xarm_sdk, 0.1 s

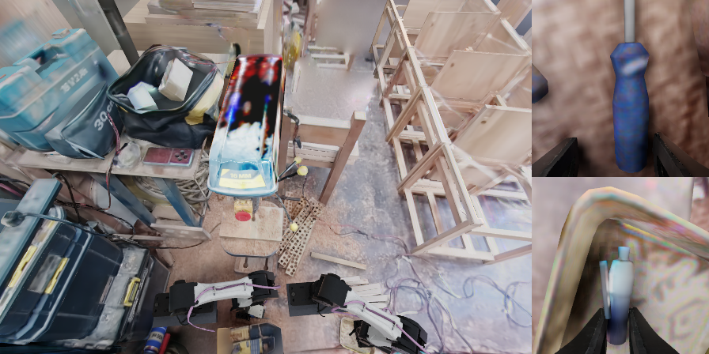R -133 -494 44, 1 -24 -97, -100 3 -2, 14. L -5 48 19, -17 -10 -98, -95 27 14, 46. Camera -108 -44 1403, 55 -3 -83, -7 -100 0
right.set_servo_cartesian([-133.0, -494.2, 44.0, -178.8, -13.8, -92.2])
right.set_gripper_position(131)
left.set_servo_cartesian([-5.2, 47.6, 19.2, 171.7, -8.1, -104.5])
left.set_gripper_position(440)

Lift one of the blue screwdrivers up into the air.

right.set_servo_cartesian([-133.7, -494.4, 36.9, -179.7, -13.3, -91.8])
right.set_gripper_position(0)
left.set_servo_cartesian([-9.5, 51.8, 15.0, 170.5, -7.6, -103.4])
left.set_gripper_position(444)
